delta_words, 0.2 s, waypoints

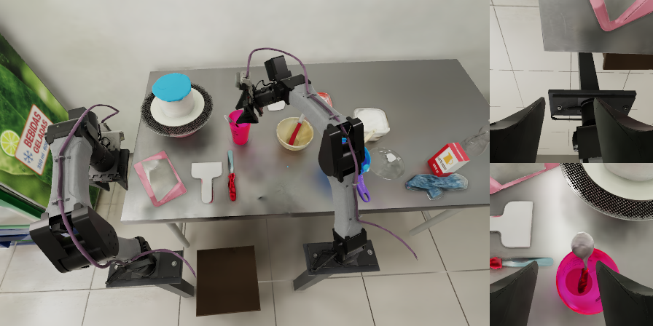R -22 700 622, -90 43 -2, -4 -5 100, 60. L -380 710 349, -1 99 13, 100 0 7, 50. Camera 890, 0 86 52, 100 0 0

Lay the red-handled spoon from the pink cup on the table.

R right 2 down 2 away 13 tipaway 3 ccw 3 tipleft 3 close 1 L right 0 tipaway 0 close 1
